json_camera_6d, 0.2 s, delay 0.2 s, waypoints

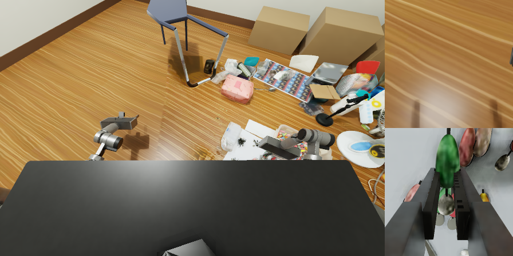R 440 162 787, 1 44 90, 89 41 -21, 9. L -401 -77 844, -1 -38 92, 100 1 2, 92. Base. Camera 833, 1 -46 -89
{"right": {"position": [0.440, 0.162, 0.787], "rotation": [0.460, -0.800, 0.385, 0.888, 0.408, -0.213], "gripper": 0.009}, "left": {"position": [-0.401, -0.077, 0.844], "rotation": [0.015, -0.925, -0.380, 1.000, 0.009, 0.017], "gripper": 0.092}, "base": [0.000, 0.000, 0.000]}

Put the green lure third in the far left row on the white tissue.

{"right": {"position": [0.426, 0.077, 0.831], "rotation": [0.491, -0.795, 0.357, 0.871, 0.435, -0.229], "gripper": 0.006}, "left": {"position": [-0.401, -0.077, 0.843], "rotation": [0.016, -0.926, -0.377, 1.000, 0.010, 0.017], "gripper": 0.092}, "base": [0.000, 0.000, 0.001]}
